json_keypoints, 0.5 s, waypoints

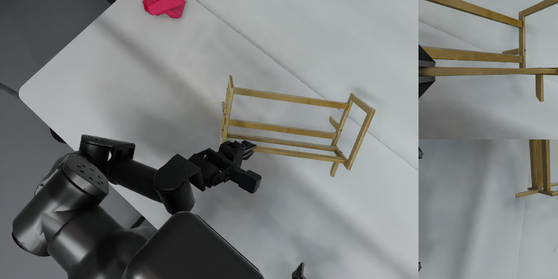R 246 -330 144, 77 22 -60, 27 -96 -1, 107. L 381 62 203, 75 -24 -61, -65 -39 -65, 11. Camera 174 48 1052, 17 15 -98, 66 -75 0
{"right": {"points": [153.6, -356.6, 215.3, 229.2, -269.1, 144.4, 263.3, -391.0, 143.4]}, "left": {"points": [290.9, 90.9, 277.1, 371.0, 56.2, 193.3, 391.5, 68.3, 213.6]}}

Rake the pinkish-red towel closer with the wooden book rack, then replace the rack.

{"left": {"points": [286.3, 135.7, 288.4, 374.3, 120.9, 207.5, 385.7, 131.0, 220.5]}}
